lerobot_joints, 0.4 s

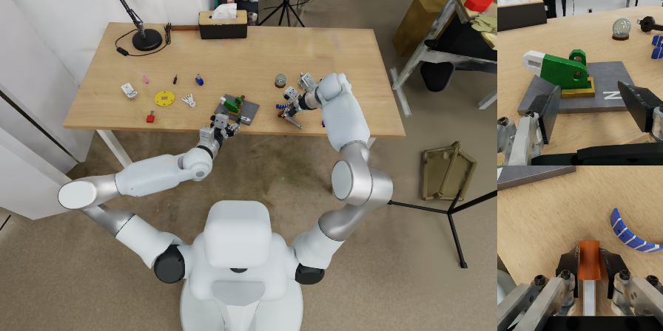R joints -83 -75 35 77 120 -27 -59, 579 -162 14, 33 44 -83, 79 -61 -1, 20. L joints 115 38 -109 -126 -132 10 -52, 546 37 49, 90 -35 -27, -36 -93 0, 59. Camera -131 -18 877, 48 -1 -88, 0 -100 1
{"right_j1.pos": -82.5, "right_j2.pos": -74.8, "right_j3.pos": 35.2, "right_j4.pos": 76.7, "right_j5.pos": 119.7, "right_j6.pos": -26.6, "right_j7.pos": -59.3, "right_grip.pos": 20, "left_j1.pos": 115.4, "left_j2.pos": 38.3, "left_j3.pos": -109.1, "left_j4.pos": -126.1, "left_j5.pos": -131.5, "left_j6.pos": 10.1, "left_j7.pos": -52.1, "left_grip.pos": 60}

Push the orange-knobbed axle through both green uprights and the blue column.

{"right_j1.pos": -82.3, "right_j2.pos": -73.5, "right_j3.pos": 36.2, "right_j4.pos": 70.8, "right_j5.pos": 120.9, "right_j6.pos": -28.1, "right_j7.pos": -64.8, "right_grip.pos": 8, "left_j1.pos": 115.4, "left_j2.pos": 38.3, "left_j3.pos": -109.1, "left_j4.pos": -126.1, "left_j5.pos": -131.5, "left_j6.pos": 10.1, "left_j7.pos": -52.1, "left_grip.pos": 60}
